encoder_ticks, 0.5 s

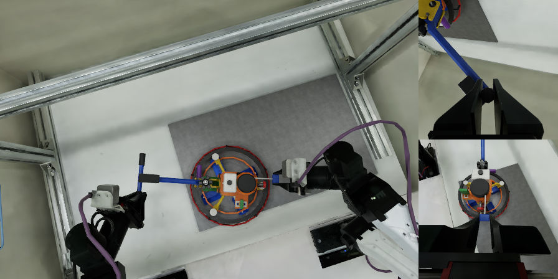R joints 19 60 43 -27 -44 -33, 221 -119 175, 27 82 -51, 95 -31 -1, 24. L joints 5 55 43 -24 31 -1, 283 246 195, 75 -45 -48, 33 89 -31, 16. Camera 233 70 956, 18 -5 -98, -28 -96 0
2260,2735,2539,1740,1543,1674,24,2104,2669,2536,1778,2400,2039,16

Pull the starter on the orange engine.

2256,2721,2542,1715,1556,1662,0,2102,2669,2540,1780,2391,2040,0
